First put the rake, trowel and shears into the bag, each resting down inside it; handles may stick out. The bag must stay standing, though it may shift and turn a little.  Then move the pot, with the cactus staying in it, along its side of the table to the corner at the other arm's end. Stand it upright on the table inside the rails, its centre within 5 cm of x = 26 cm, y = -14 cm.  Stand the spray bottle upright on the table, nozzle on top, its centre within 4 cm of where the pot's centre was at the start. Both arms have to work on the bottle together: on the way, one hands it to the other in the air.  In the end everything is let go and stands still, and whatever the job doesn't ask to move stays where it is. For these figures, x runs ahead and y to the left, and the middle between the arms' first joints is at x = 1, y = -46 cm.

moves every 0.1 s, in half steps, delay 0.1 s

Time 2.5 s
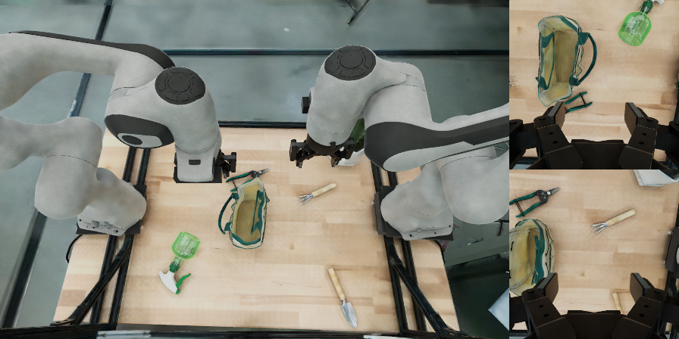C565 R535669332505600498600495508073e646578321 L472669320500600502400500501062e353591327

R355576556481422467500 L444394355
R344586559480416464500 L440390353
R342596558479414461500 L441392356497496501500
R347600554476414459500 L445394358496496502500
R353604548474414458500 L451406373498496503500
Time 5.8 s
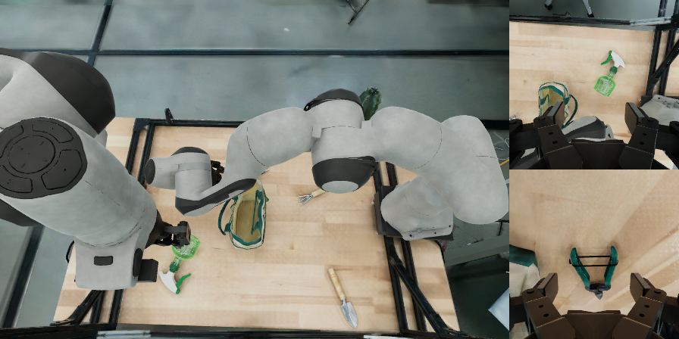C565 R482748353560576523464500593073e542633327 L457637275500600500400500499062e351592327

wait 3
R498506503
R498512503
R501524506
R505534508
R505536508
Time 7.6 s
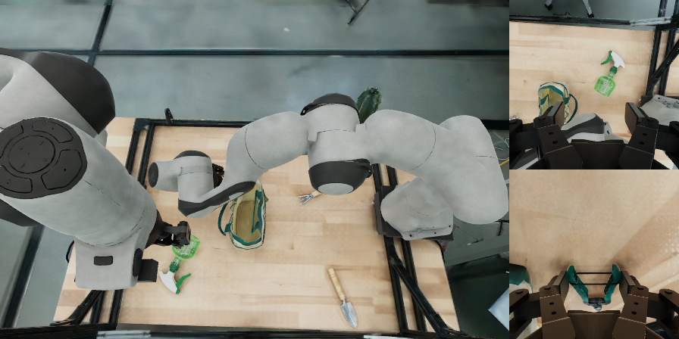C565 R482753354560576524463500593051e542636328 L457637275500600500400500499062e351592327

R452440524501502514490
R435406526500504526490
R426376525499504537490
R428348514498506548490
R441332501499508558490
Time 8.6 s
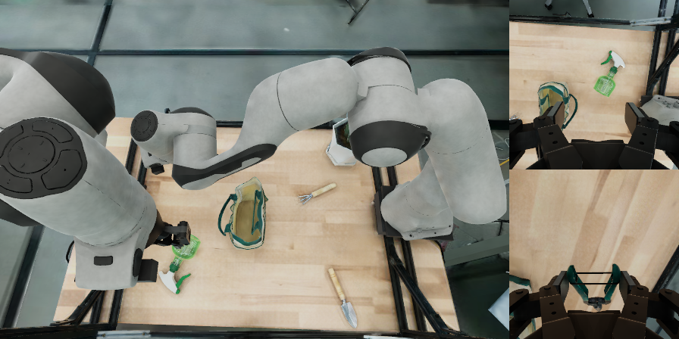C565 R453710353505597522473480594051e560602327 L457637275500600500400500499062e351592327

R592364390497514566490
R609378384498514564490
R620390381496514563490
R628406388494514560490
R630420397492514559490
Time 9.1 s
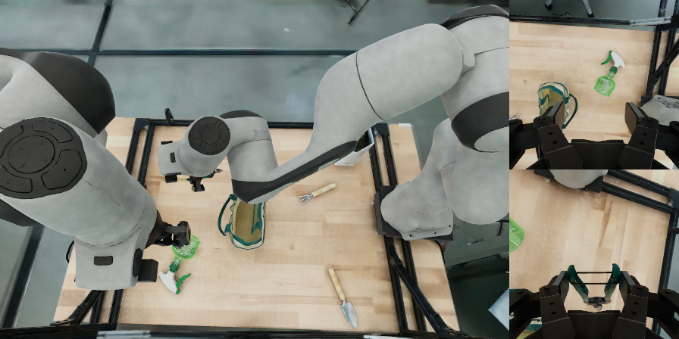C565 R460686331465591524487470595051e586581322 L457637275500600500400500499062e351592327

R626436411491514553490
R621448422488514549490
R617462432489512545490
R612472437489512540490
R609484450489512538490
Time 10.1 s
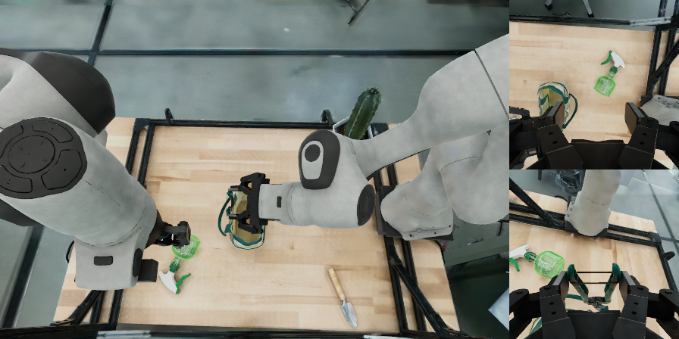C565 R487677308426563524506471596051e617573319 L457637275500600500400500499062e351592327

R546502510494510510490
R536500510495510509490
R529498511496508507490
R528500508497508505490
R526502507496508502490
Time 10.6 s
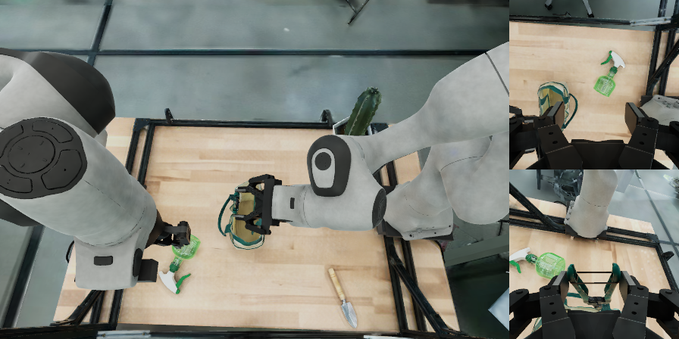C565 R490677308424561524508472596051e620573319 L457637275500600500400500499062e351592327

R526502507496508502490
R528502508496508502490
R528502508496508502490
R528502508496508502490
R528502508496508502490
R528502508496508502490
R525500506496506502490
R518498504496506502490
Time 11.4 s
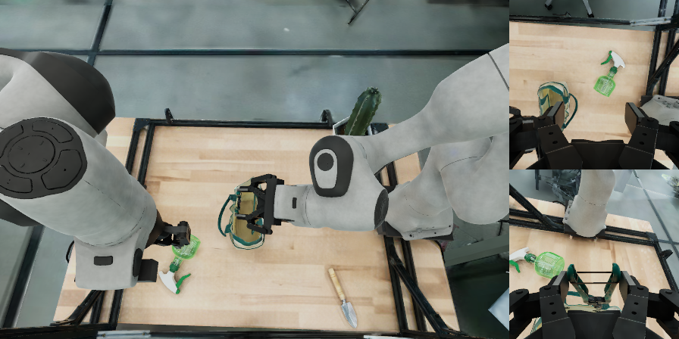C565 R492677309424561525510473596051e622573319 L457637275500600500400500499062e351592327

R511498502
R504498500
hold
hold
hold
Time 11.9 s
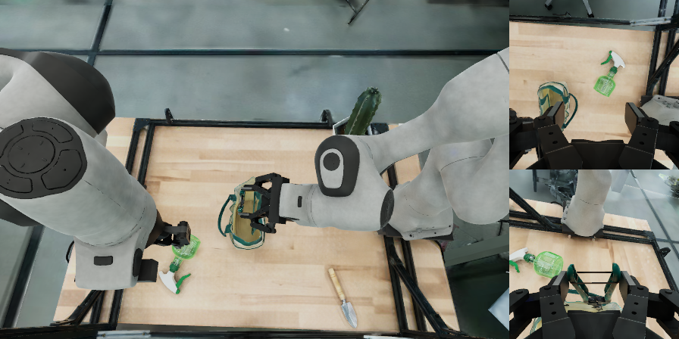C565 R493676309424560525511474596051e624573319 L457637275500600500400500499062e351592327

hold
R500510500500498500490
R500518500
R500542500500494500490
R499564502500490500490
R496596500501490498490
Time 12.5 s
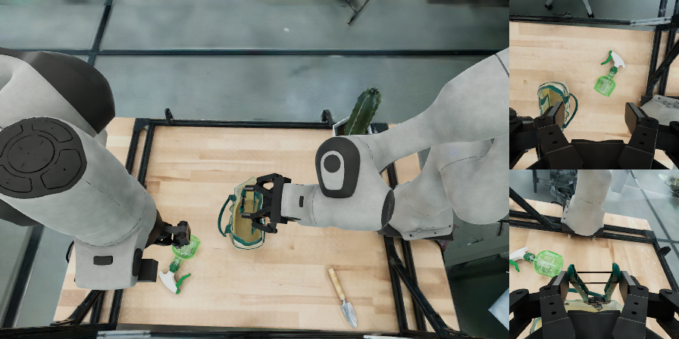C565 R494679310423559524511474596051e621573319 L457637275500600500400500499062e351592327

R491620499499492497490
R488638497500494496490
R486646496499496494490
R484640495499496494490
R483632494498496496490
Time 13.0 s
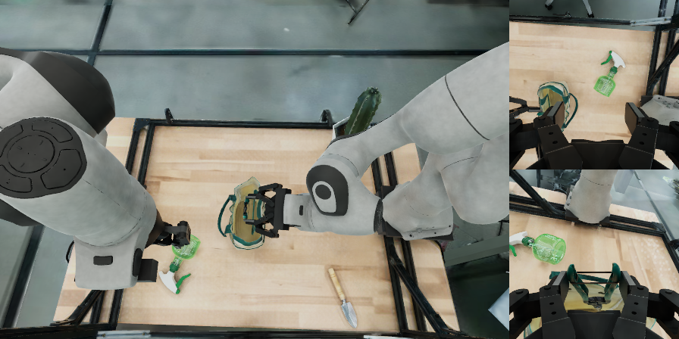C565 R496700311422559524509473596051e607574318 L457637275500600500400500499062e351592327

R479610492
R479594492
R479572489
R480554490
R482536491
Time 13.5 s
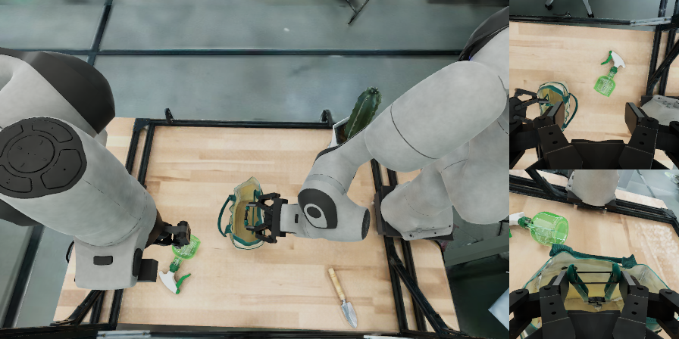C565 R495714311423559523509474596051e593578317 L457637275500600500400500499062e351592327

R484526492
R485518493
R487516494
R487518494499496497521
R490522494499496497521
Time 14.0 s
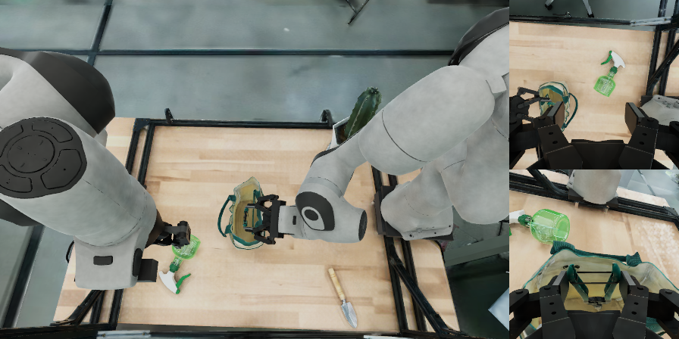C565 R494715311423559523509474596051e591578317 L457637275500600500400500499062e351592327

R490512494499496497521
R490502494499496497515
R493482496 L507508507499504502500
R498462499498498496500 L518514513499506502500
R520448505492506490490 L538534526499514502500
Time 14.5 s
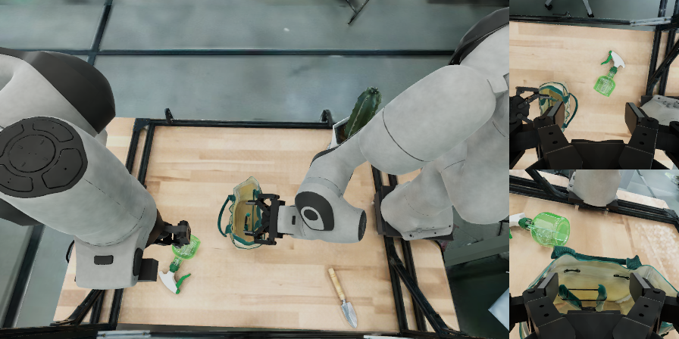C565 R493713310422558523509475596072e594578317 L457637276500600500400500499062e352592327

R542440512488514485490 L559550534497520501500
R578460518480528478492 L589574550497528501500
R608480520475538473500 L612592562500534500500
R637516507468546468500 L625604572500538500500
R652540493463552465500 L631610574500540500500
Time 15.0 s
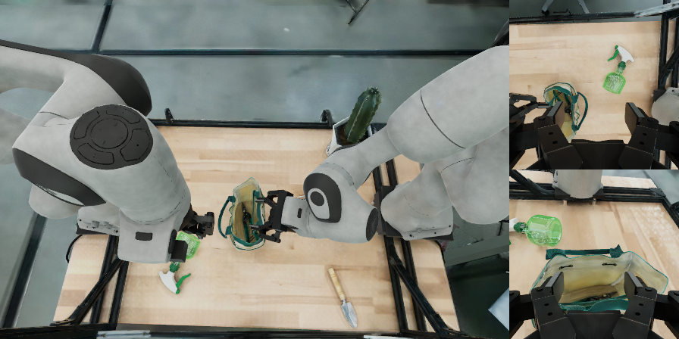C565 R505707311434569529528487595062e605574318 L470649285498600497401499512062e358589327

R655558473459554463500 L631612574502542501500
R654566456458556465500 L631612574502542501500
R644570441457556467500 L632610572502544501500
R639574431456556468500 L633610570502544501500
R630576423454556467500 L635610571502544501500
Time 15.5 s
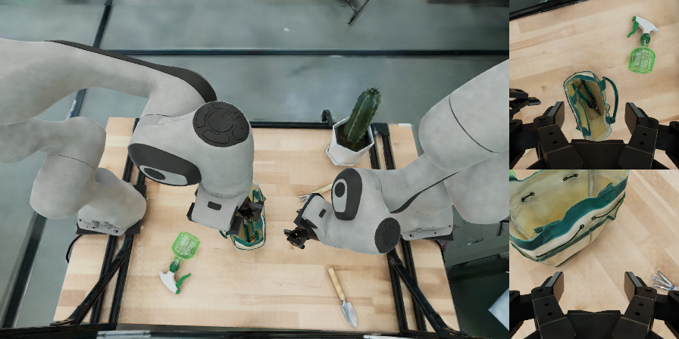C565 R533719305464588530564501577062e612573317 L491669299496600494406498534062e377584327

R621580418453556469500 L637608571502544501500
R612586409453558469500 L640608570502544501500
R605594403453558469500 L642610571502544501500
R590598396458554469500 L645612570502544501500
R576602392463548472500 L646616571502544501500
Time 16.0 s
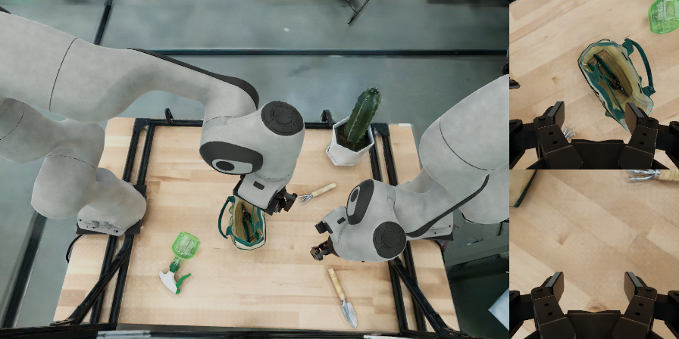C565 R555732291488598513588505548062e605575314 L511688313494600492416499555062e402584327

R553594399470536477500 L646618571503546502500
R530588406477526481500 L646620571501546503500
R507572427485516486500 L646622569501546503500
R495560443489508491500 L647624570501544503500
R489542460491504495500 L647628567499544502500
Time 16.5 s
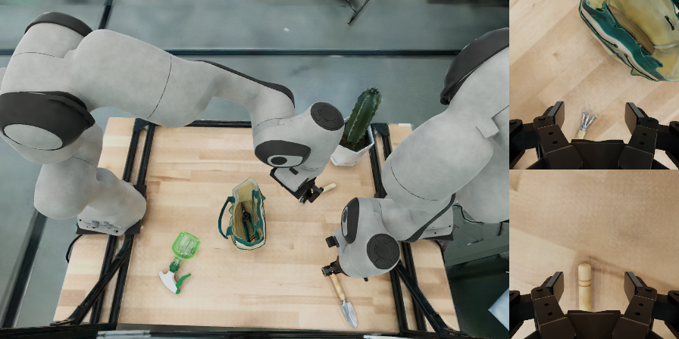C565 R564744277499600503595500531062e588581308 L532707327491599493431499573062e429593328

R489530472492500497500 L647630567499544502500
R490520482494500499500 L646632569499542502500
R491514485494498499500 L644634568499542502500
R492512486494498499500 L639636565499536502500
R492512486494498499500 L633638563500532504500
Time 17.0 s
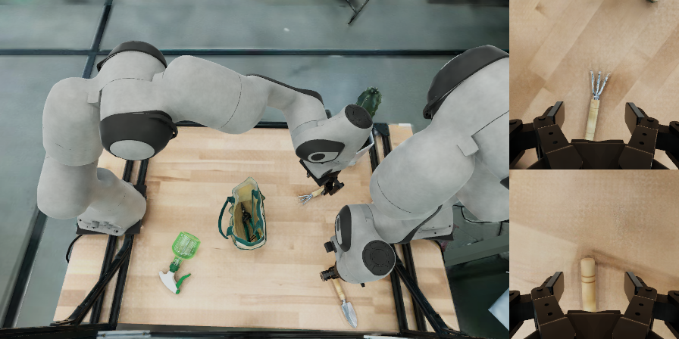C565 R563746276499600503596500529062e583584305 L553727341489599493448501586062e452612333

R494512487495498497500e474514500 L617628554501526503500
R494512487495498497500e474514500 L605618546501520503500
R494512487495498497500 L582596532501516503500
R492512490495498497500 L565576521502512501500
R492512490 L545552511502510501500
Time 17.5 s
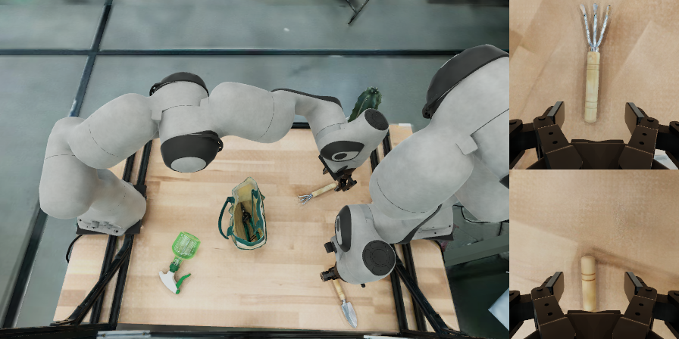C565 R563746275499600502596500529062e583584305 L568744350488599493455501589062e465634337

R492512490 L531534503502510501500
R492512490 L520524498502510501500
R492514490 L513520498503510502500
R492514490 L508522498503510502500
R492514490 L506524499503508502500
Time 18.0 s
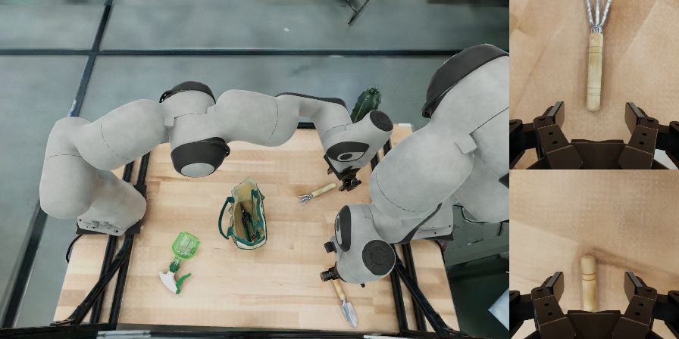C565 R563746275499600502596500529062e583584306 L571745351488599493455501589062e467640338

R492512490 L505526496502508501500
R492512490 L504526498502508501500
R494512491 L504526498502508501500
R495510492 L504526498502508501500
R495510492 L505526496502508501500
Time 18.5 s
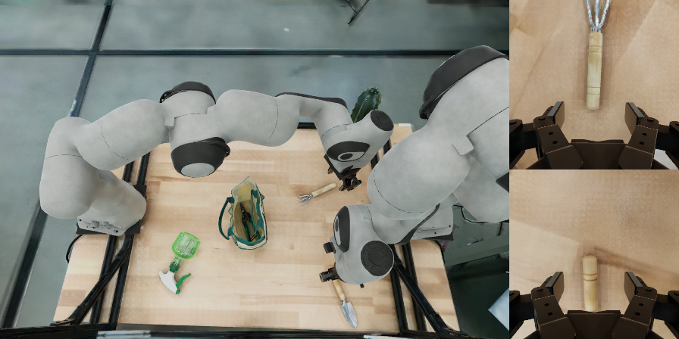C565 R563747275500600502596500529062e582584305 L571745351488599493455501589062e467640338

R495508492 L505526496502508501500
R495508492 L505524496502508501500
R495508492 L506520499502506501500
R495506492 L506516499502506501500
R495506492 L504514500502506501500
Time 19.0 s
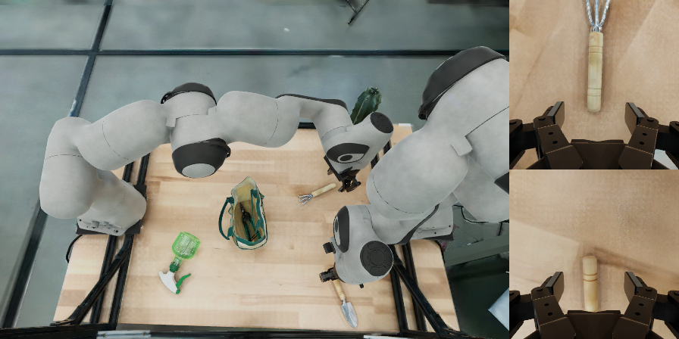C565 R563747275500600502596500529062e582584305 L571746351488599493456500590062e468641338

R497506493 L504514500502506501500
R497506493 L503514499502506501500
R497506493 L503516499502506501500
R497506493 L503516499502506501500
R497506493 L503516499502506501500
R497506493 L503516499
R496506495 L503516499
R498504496 L502514497
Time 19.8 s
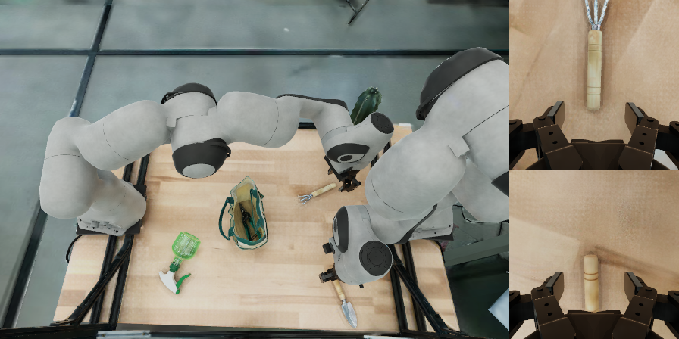C565 R563748274500600501595500530062e581585305 L571747351487599494458500591062e468642338

R498502496 L502510497
L503504499
hold
hold
hold
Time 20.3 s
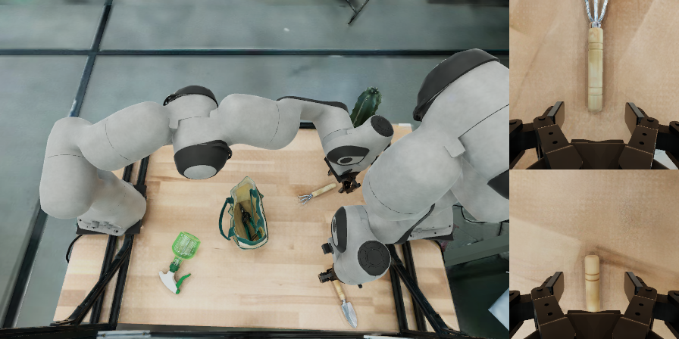C565 R562748274500600501595500530062e580585305 L572748351487599495459500591062e468643338

hold
hold
hold
hold
L494504499500498500492
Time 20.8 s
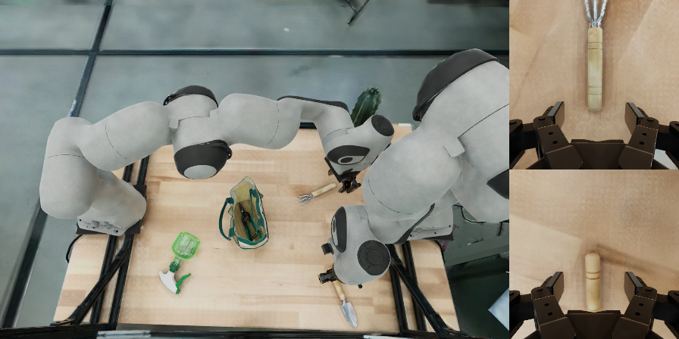C565 R562748274500600500595500530062e580585305 L572748351487599495459500591062e468643338

L489508495500498500492
L485520493500496500494
L481534493
L485538493
L490536496
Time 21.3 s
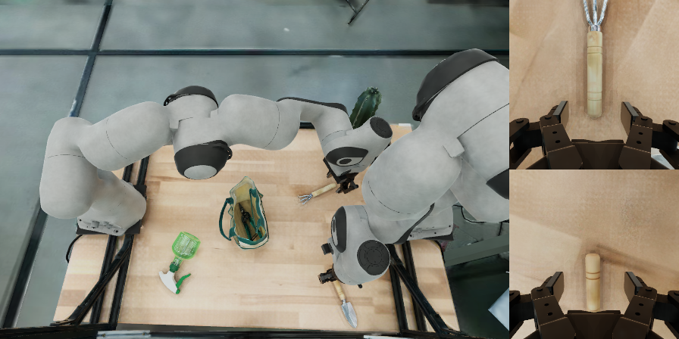C565 R562748274500600500595500530062e580585305 L570751350486599494459499591054e468644338

L495524497
L498512499
L499506497500496496460
L501504498500496496460
L499504497500496496460
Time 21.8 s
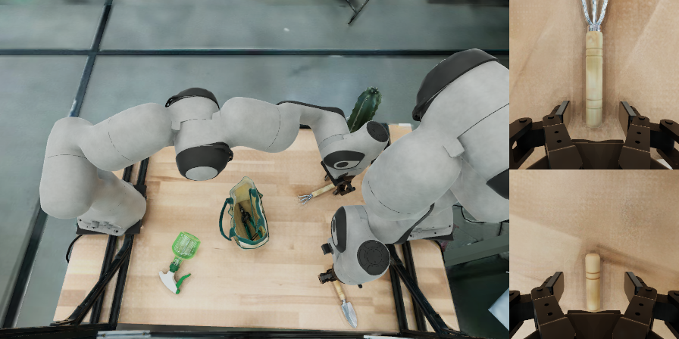C565 R562748274500600500595500530062e580585305 L570754350486599494459499591041e469645338

L498504499500496496460
L498504499499496497468
L498504499501496498478
L490492501501496498484
L485480498502494497484
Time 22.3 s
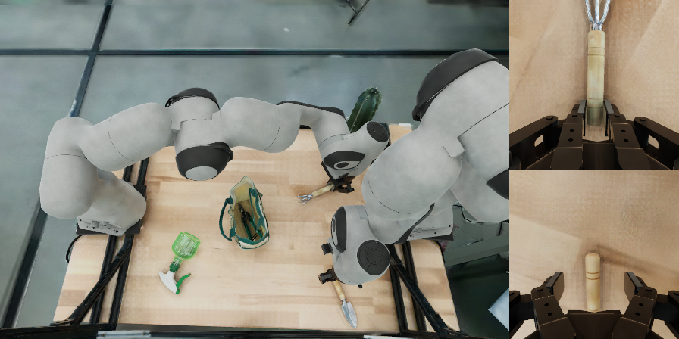C565 R562748274500600500595500530062e580585305 L570754349486599494459500591016e468643338

L469452490508490495484
L451424484511486493490
L423386476521474489490
L398358470530466486490
L372342468538456481490
L350336469543450480490
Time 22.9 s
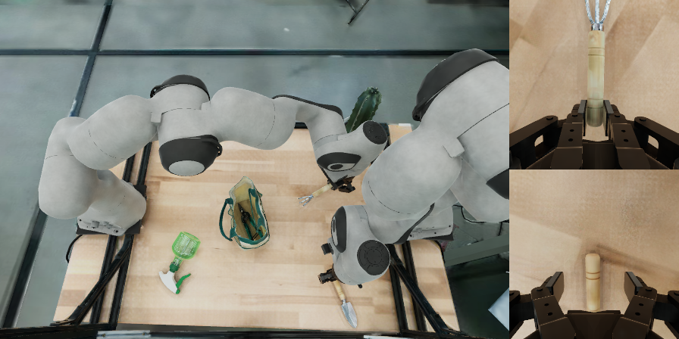C565 R562748274500600500595500530062e580585305 L566739346494600505448493585016e460626332

L330340470545444476490
L318350472545442473490
L316356471542442470490
L319360470541442469490
L319366470537442467490
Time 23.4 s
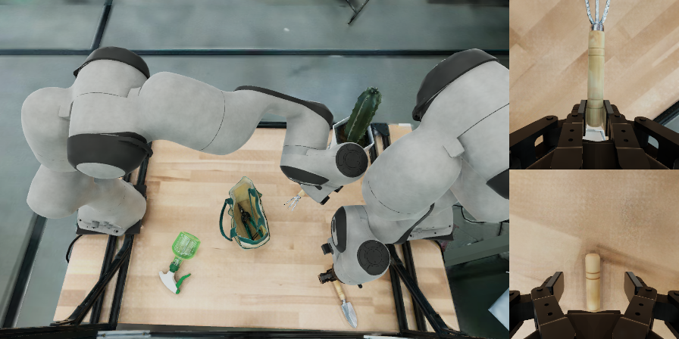C565 R562748274500600500595500530062e580585305 L544710340502593537423478560016e437598321

L318370472537442467490
L316376474537444467490
L316382474537444467490
L319406473537446467490
L322428472539446468490
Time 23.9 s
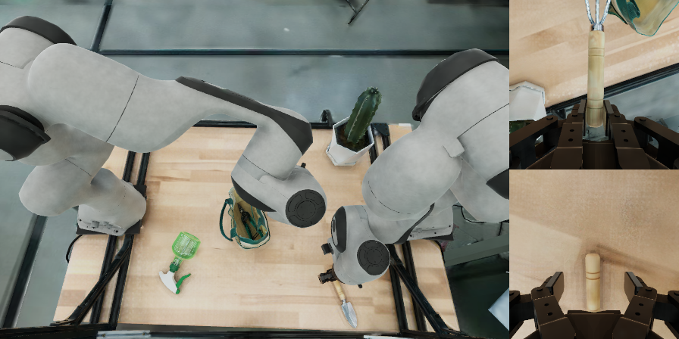C565 R562748274500600500595500530062e580585305 L517685335500577564405481523016e413586322

L340464477535452470490
L358492483533458473490
L394518493524468480490
L419532502518476483490
L448528508509484489490
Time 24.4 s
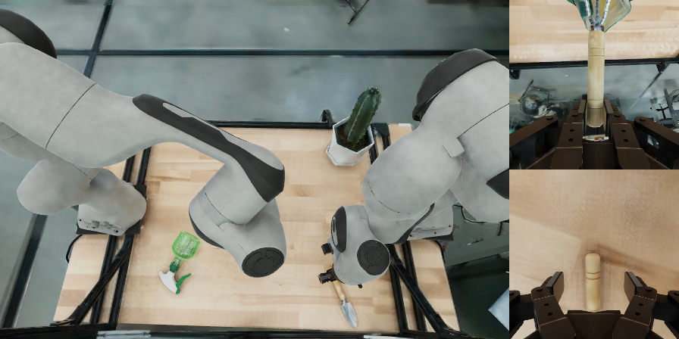C565 R562748274500600500595500530062e580585305 L496680329493562578400492497016e404583323

L463522510504490493490
L473514509501494494490
L477512507500496496490
L478512505
L478512505
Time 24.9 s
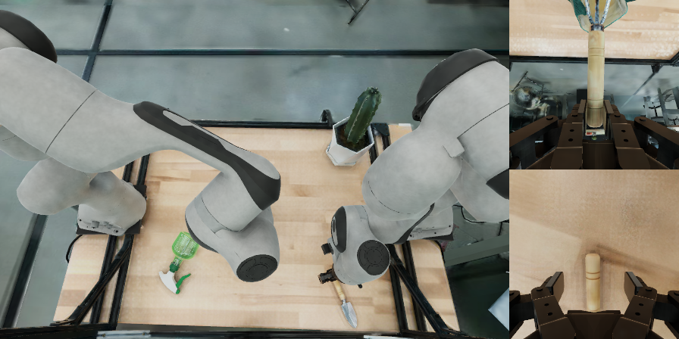C565 R562748274500600500595500530062e580585305 L494681330492561579400494494016e404583322

L478512505
L478512505
L478512505
L478510505
L483506504
L490502501
L494498501
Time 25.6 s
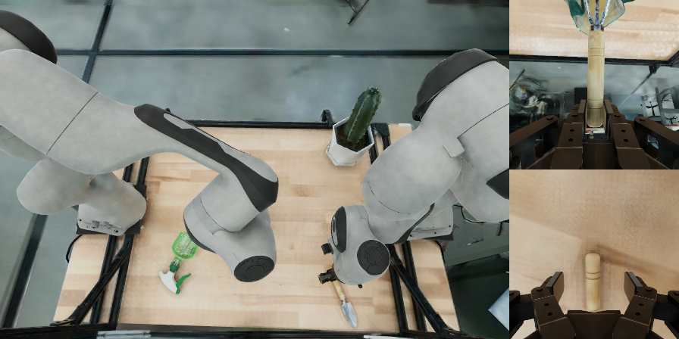C565 R562748274500600500595500530062e580585305 L492683331491560580400495492016e404583322

L494496501
L494496501
L494498501
L494498501
L494498501
L494498501
L496498500
L497498501
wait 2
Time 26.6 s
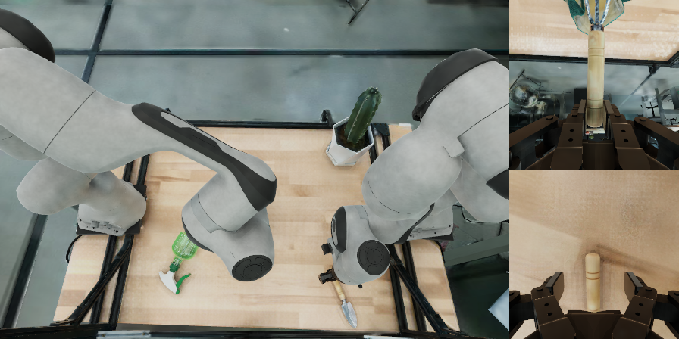C565 R562748274500600500595500530062e580585305 L491682331491560579400495492016e403583323

hold
hold
hold
hold
hold
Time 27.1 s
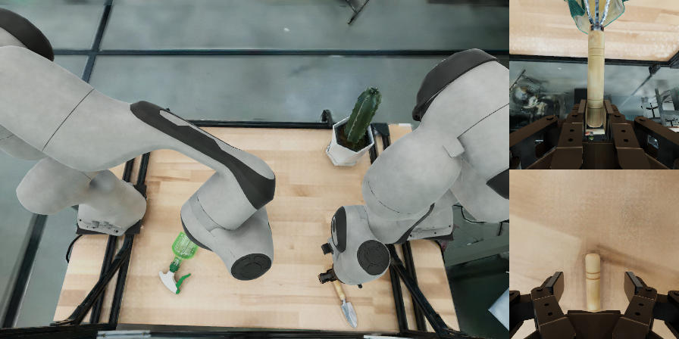C565 R562748274500600500595500530062e580585305 L491682331491561579400496492016e402583323

hold
hold
hold
R500506500500498500492 L496506500500500493490
R501512498500498500492 L491514499500502488490
R499524497500496500494 L487540502502502482490
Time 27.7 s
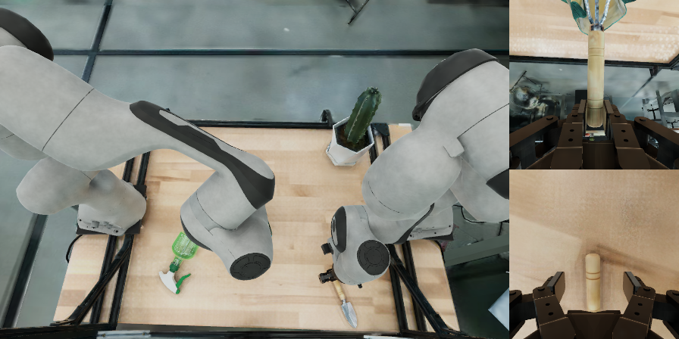C565 R562748274500600500595500530053e579586304 L491683331493562578400498493016e402583323

R500536496 L485562502503504480490
R499538494 L485592502502504485490
R500538493 L489612503504502490490
R500528493 L494618501503500495490
R499518494 L503620502
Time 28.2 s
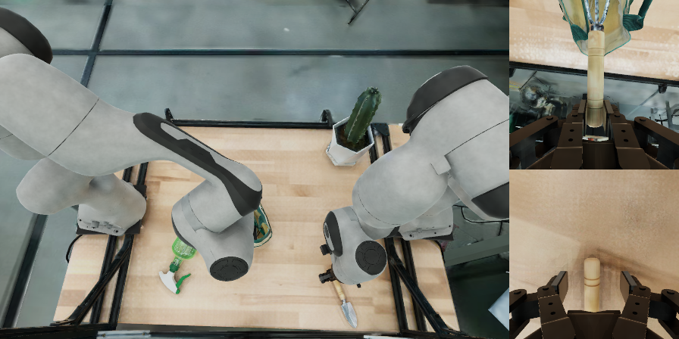C565 R563753274501600500595499532053e576589300 L488698330501563578400507495016e404584322

R498512496499500502460 L510604504
R498510496499500502460 L513590506
R498508496499502502460 L516566508
R498506496500502500460 L516546508
R498506496500502500469 L517528506
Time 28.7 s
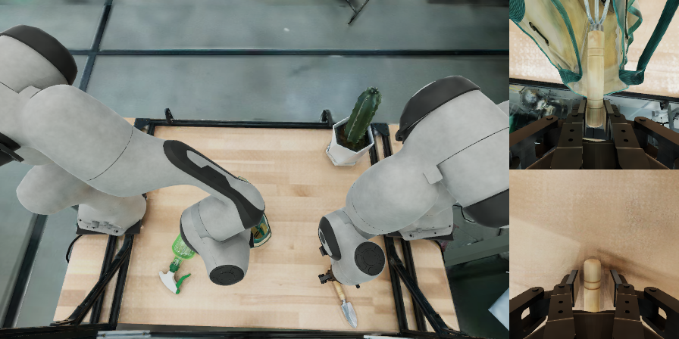C565 R562754274500600500595500532022e574591298 L487714330501562578400507495016e412586317

R499504497500500500478 L518514504
R500498500500500500484 L518508504
R501490506502500501484 L518506504
R499472516503498502484 L518510504503498499518
R498456527506496506490 L518512504503498499518
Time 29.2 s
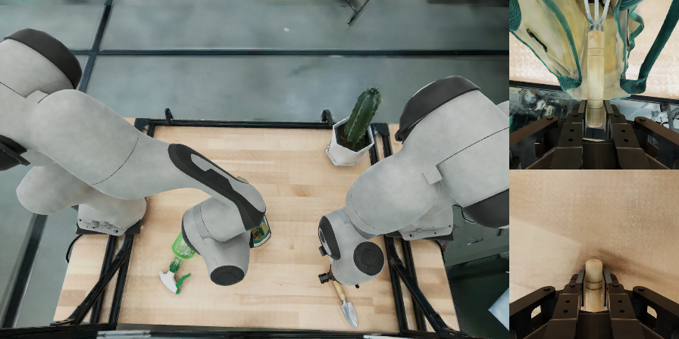C565 R562754274501600500595499532016e576590299 L487715330501562578400507495016e414586316

R492426547513492513490 L518502504504498500518
R487402563522486521490 L518492504504498500510
R476380572533480530490 L517468503503498502539
R470366575541474540490 L514446504501500503538
R460360576547470546490 L501420491496504510540
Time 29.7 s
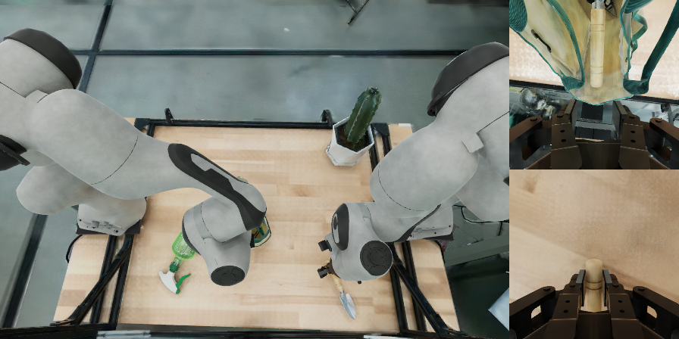C565 R557742281491599512591503540016e590581307 L488713330501562578400508495046e411586317

R452358574551468548490 L485400479491508515539
R445360570554468550490 L458408450480514525530
R438364565553468551490 L434422428472520534522
R434368561553466551490 L408462406463526541513
R427370558553464551490 L389494394460530546500
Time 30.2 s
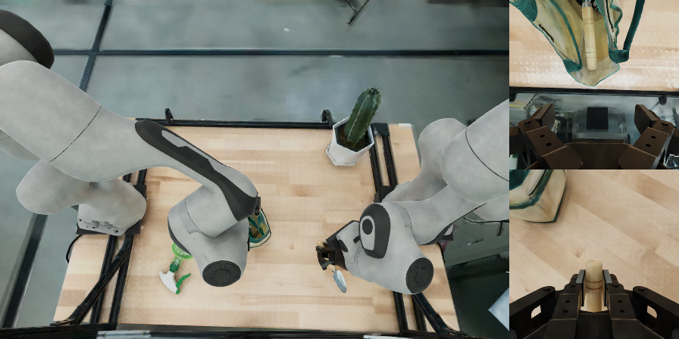C565 R547720292461584536579511560016e616573316 L483700320500572569400496505085e400583324

R420372557553464551490 L381530391458534549500
R415372553553464551490 L382556390456536548500
R411372549555464552490 L388578396458532545500
R409374545555464552490 L393590403463528541500
R405376540552466553490 L402604418470522533500
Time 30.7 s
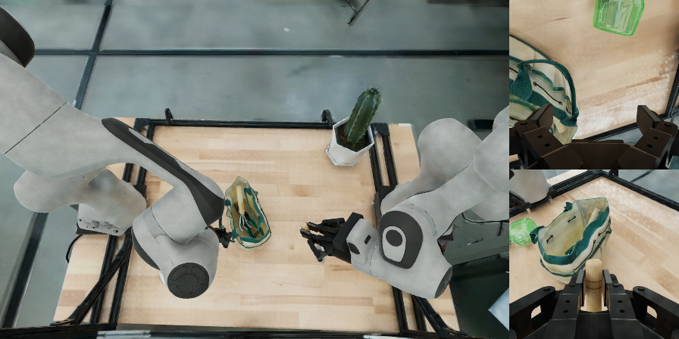C565 R531700300431554547560507580016e628573320 L462710300490587548408474528085e393582327

R402380536552466553490 L412614429477518526500
R398384529549466554490 L428614449486512519500
R396390520547466553490 L441610462493506515500
R395408503546464552490 L461590476498504511500
R394426489544464551490 L476570483502500508500
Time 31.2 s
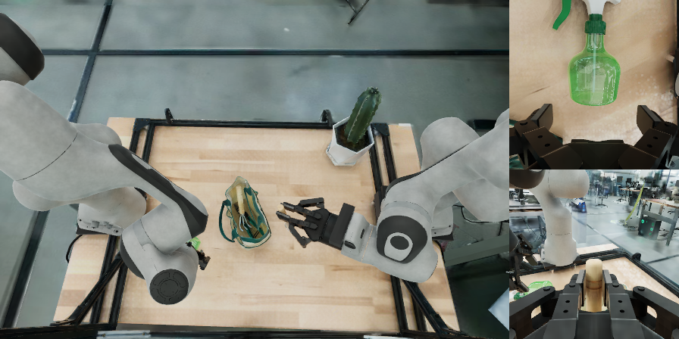C565 R513680307411515542541491591016e625573318 L448728291486591540414469540085e397583322

R402450472538468545490 L490544486501498506500
R409470460531470538490 L496526488
R427490455520476529490 L498514487
R443498455511480523490 L500508488
R461500464503484518490 L500508488
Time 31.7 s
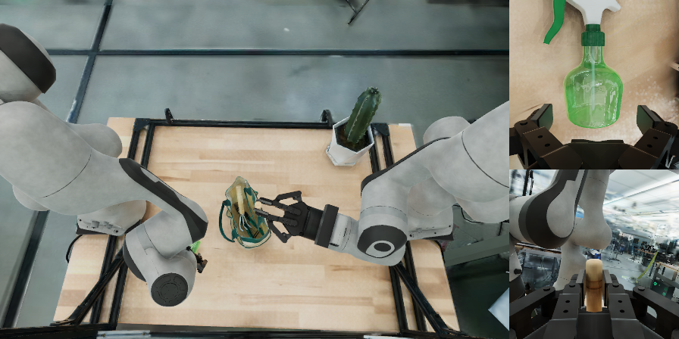C565 R500674305405489529531475592016e611574313 L447733291485590540414468541085e402584318

R473494472499488513490 L500508488
R481488477495490511490 L500508488
R487482480494490513490 L501506491
R488478481494490513490 L501506491
R488480481493490512490 L503506492
